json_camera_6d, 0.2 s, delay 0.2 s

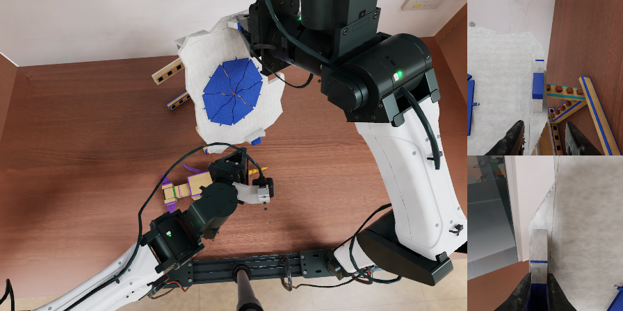R 19 -216 408, -55 -54 63, 13 69 71, 9. L 22 4 564, 43 -68 60, 16 70 69, 26. Camera 786, 0 -32 -95
{"right": {"position": [0.019, -0.216, 0.408], "rotation": [0.822, -0.477, 0.310, 0.134, 0.692, 0.710], "gripper": 0.009}, "left": {"position": [0.022, 0.004, 0.564], "rotation": [0.891, 0.202, -0.406, 0.156, 0.705, 0.692], "gripper": 0.026}}

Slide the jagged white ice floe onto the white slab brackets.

{"right": {"position": [0.018, -0.214, 0.410], "rotation": [0.823, -0.477, 0.310, 0.136, 0.694, 0.707], "gripper": 0.000}, "left": {"position": [0.026, 0.006, 0.568], "rotation": [0.889, 0.215, -0.404, 0.140, 0.713, 0.687], "gripper": 0.025}}
